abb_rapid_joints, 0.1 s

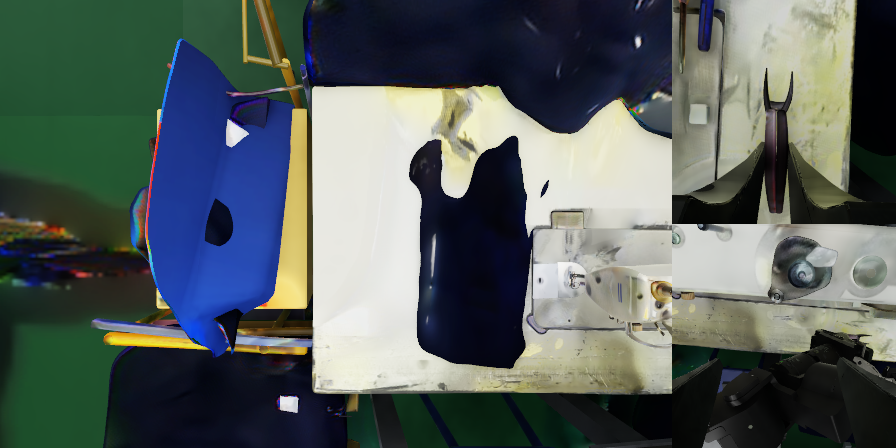R joints -11 86 109 -88 -6 -10, 274 -272 297, 44 2 -90, 0 -100 -2, 87. L joints -70 148 131 -27 18 17, 182 -389 44, -5 -74 -67, -100 7 0, 16. Camera 485 308 803, 0 1 -100, -9 -100 -1
T_ROB_R: MoveAbsJ [-11.4,86.1,109.4,-87.7,-5.9,-9.8], vmax, fine, tool0;
T_ROB_R: g_MoveTo 87.0;
T_ROB_L: MoveAbsJ [-70.0,148.4,130.6,-26.6,17.6,16.7], vmax, fine, tool0;
T_ROB_L: g_MoveTo 16.1;

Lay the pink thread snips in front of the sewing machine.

T_ROB_L: MoveAbsJ [-70.2,150.4,129.2,-25.1,17.2,16.7], vmax, fine, tool0;
T_ROB_L: g_MoveTo 0.0;
